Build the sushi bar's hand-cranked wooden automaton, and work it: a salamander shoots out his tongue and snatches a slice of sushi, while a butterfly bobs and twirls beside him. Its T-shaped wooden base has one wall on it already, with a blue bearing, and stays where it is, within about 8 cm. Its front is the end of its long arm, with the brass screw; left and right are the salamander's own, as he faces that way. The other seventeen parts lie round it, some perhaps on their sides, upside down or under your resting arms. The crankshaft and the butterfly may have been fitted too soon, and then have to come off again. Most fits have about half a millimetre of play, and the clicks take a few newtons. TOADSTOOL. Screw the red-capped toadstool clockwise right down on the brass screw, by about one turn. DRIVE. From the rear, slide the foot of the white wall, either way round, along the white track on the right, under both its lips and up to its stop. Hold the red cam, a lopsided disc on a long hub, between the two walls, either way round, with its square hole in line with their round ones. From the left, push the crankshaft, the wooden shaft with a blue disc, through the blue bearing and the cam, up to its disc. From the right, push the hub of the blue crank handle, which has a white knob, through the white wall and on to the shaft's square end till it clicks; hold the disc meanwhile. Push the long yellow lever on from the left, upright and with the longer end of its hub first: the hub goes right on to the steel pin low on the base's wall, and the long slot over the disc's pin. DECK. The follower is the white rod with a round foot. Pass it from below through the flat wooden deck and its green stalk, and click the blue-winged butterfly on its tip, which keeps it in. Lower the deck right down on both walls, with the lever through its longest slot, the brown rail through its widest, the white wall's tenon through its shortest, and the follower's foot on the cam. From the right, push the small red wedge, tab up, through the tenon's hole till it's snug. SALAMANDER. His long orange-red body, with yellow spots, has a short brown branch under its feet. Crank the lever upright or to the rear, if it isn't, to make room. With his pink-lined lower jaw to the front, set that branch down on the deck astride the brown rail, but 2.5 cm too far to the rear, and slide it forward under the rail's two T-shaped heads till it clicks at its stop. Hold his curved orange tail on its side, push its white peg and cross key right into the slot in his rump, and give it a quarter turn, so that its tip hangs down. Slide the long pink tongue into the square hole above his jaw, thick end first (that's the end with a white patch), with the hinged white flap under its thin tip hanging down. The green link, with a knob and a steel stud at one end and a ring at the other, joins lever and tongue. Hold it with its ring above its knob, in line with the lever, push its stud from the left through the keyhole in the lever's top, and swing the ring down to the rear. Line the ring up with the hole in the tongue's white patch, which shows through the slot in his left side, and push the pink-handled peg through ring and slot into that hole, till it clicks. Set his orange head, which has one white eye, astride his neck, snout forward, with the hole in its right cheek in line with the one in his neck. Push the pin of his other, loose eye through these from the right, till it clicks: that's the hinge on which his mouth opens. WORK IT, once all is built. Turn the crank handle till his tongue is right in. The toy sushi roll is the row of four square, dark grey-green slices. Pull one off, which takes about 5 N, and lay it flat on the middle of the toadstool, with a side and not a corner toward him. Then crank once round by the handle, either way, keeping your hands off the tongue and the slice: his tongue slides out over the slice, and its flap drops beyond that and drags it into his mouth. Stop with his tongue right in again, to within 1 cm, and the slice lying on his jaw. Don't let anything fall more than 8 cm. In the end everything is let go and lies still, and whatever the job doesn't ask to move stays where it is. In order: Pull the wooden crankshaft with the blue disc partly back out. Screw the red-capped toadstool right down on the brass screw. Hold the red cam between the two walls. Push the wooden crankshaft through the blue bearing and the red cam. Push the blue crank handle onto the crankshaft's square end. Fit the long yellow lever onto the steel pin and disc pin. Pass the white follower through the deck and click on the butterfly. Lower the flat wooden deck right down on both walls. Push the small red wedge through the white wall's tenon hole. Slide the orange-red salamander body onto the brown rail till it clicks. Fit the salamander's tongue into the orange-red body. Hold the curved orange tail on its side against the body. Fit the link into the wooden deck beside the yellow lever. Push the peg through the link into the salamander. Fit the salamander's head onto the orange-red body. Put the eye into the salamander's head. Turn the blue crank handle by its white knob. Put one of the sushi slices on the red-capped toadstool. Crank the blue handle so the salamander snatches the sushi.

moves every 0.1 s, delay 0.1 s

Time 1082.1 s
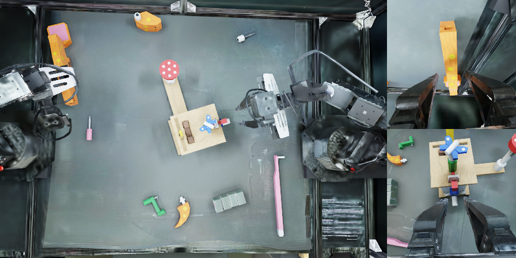C585 R540670266432571480475503597025 L421688293492596525403498475046

hold
L501499501
L502499500
L501499500
L502499501
L502498501
L502498500
hold
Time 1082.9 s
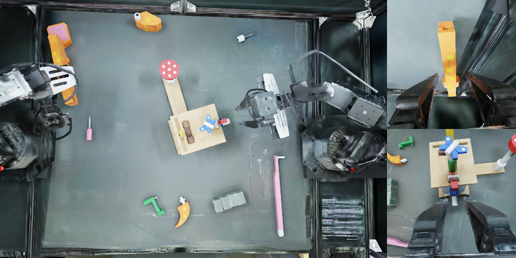C585 R540670266432571480475503597025 L421688293491597525404498474046

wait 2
L500510503
L499519505
L498520505
L494521503499499500500
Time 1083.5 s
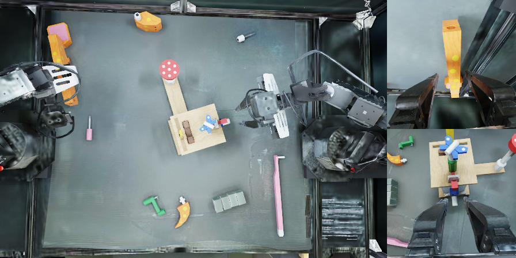C585 R540670266432571480475503597025 L423691295493596525403499475046

L493520501
L493518501
L494516500
L494514500
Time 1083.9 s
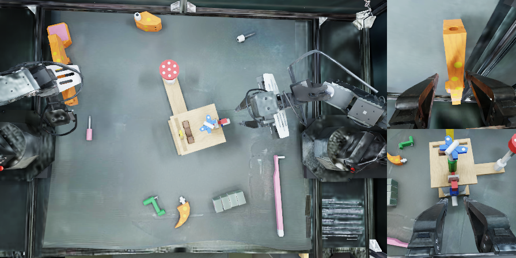C585 R540670266432571480475503597025 L422696296494596525403500475046

L494512500
L493513499
L493513499
L493512498
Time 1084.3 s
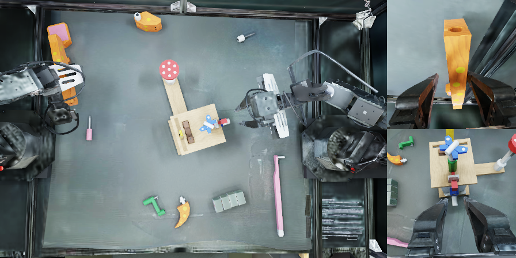C585 R540670266432571480475503597025 L422699297494596526403500475046

L494508498
L493506497
L493506496
L493506496
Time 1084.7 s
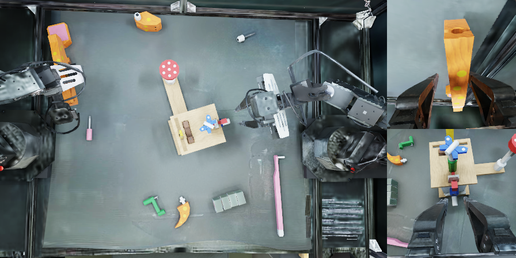C585 R540670266432571480475503597025 L422700297494596526403500475046

L493505496
L495504497
L497502498
L498501500
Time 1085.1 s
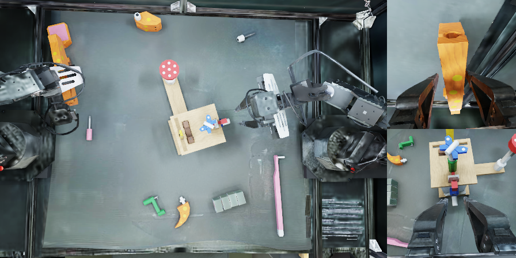C585 R540670266432571480475503597025 L421701297492597525404499474046

hold
hold
hold
hold
L500500500500501500460
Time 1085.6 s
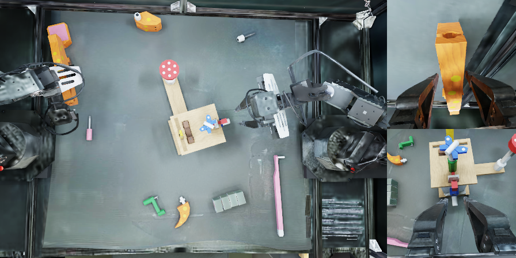C585 R540670266432571480475503597025 L421701297492597525404499473046

L501500500501501500460
L499500500500500500468
L501500499500501500479
L501500499500500500479
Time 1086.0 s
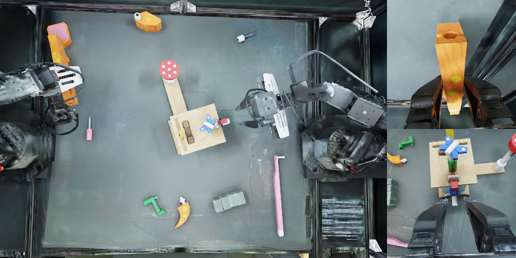C585 R540670266432571480475503597025 L421701297492597525403499474022

L500499500500501500479
L500488500
L501476500500500500490
L502467502
L505462504
L506473505
